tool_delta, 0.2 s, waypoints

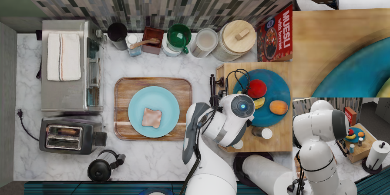R 328 1002 6, 14 99 -1, -2 1 100, 88. Camera 1088, -1 100 5, 100 1 0

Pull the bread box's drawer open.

R504502511499500500501
